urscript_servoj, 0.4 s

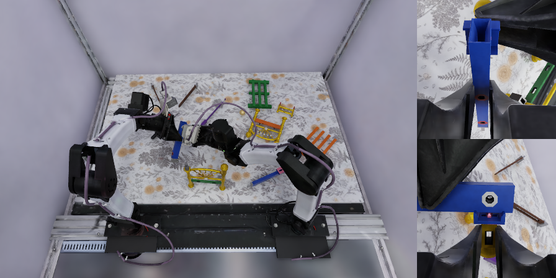R joints 49 105 56 36 -9 -43, 340 96 149, 50 84 -22, 72 -27 64, 14. L joints -8 92 64 -36 52 17, 311 141 136, 17 -81 -55, -67 -51 54, 13. Camera -180 10 949, 51 2 -86, 0 -100 -2
servoj([0.8531, 1.8315, 0.9726, 0.6253, -0.1620, -0.7512]) # right
rq_move(213) # right
servoj([-0.1344, 1.6130, 1.1235, -0.6202, 0.9041, 0.2974]) # left
rq_move(216) # left

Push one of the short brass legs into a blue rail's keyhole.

servoj([0.8601, 1.8177, 0.9449, 0.6732, -0.1499, -0.7697]) # right
rq_move(255) # right
servoj([-0.1376, 1.5905, 1.1047, -0.6025, 0.9140, 0.2921]) # left
rq_move(255) # left
